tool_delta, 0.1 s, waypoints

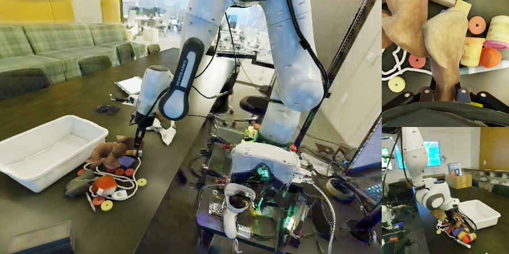R -163 509 644, -22 97 -1, -6 0 100, 26. Camera 622, 7 52 85, 99 -14 0

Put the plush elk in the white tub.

R512497451501498500475
